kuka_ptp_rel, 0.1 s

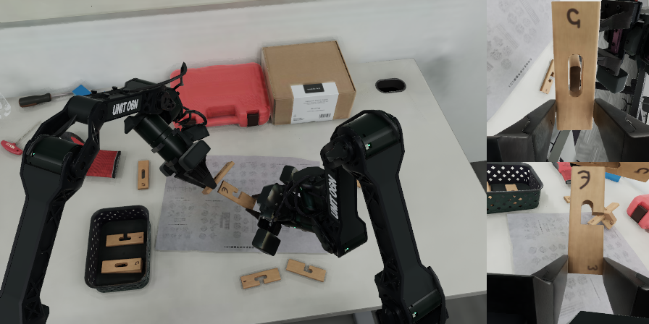R joints 23 132 21 79 -24 -30, 293 -90 150, 53 70 -49, 85 -48 23, 28. L joints -25 147 109 -71 51 29, 321 8 204, -50 -63 -60, -45 -40 80, 28. Camera -136 -28 949, 56 -5 -83, -9 -100 0

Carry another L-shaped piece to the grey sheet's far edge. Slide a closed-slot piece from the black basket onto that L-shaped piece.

R: PTP_REL {A1 0.04, A2 0.06, A3 0.06, A4 0.22, A5 -0.01, A6 0.13}
R: GRIP(0.0)
L: PTP_REL {A1 -0.19, A2 0.03, A3 -0.32, A4 0.41, A5 0.00, A6 0.00}
L: GRIP(0.0)
